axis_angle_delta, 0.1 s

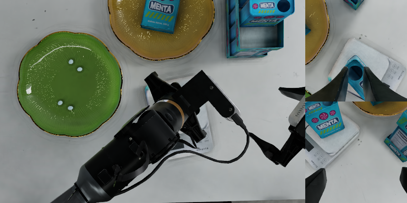R 257 -240 158, 37 52 -77, 80 -59 -2, 99. L 295 -77 156, 22 -29 -93, -79 -61 0, 18. Camera 288 -29 805, 0 2 -100, -4 -100 -2

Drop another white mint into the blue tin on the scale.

right position: 0.0 0.0 0.0; gripper: 10.0
left position: 0.9 3.3 0.9; rotation: 0.77 0.62 0.16 0.6; gripper: 2.0
